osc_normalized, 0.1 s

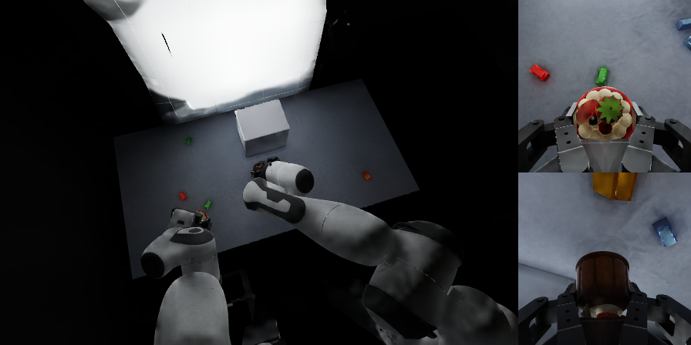R 676 71 58, 51 28 -81, -51 86 -3, 44. L 540 342 87, 41 -24 -88, -52 -85 -1, 53. Camera 356 166 1009, 30 -9 -95, -29 -96 0

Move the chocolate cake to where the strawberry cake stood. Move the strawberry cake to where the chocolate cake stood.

[0.009, 0.090, 0.003, 0.003, -0.001, 0.004, 0.90, 0.000, 0.000, 0.000, 0.000, 0.000, 0.000, 0.70]
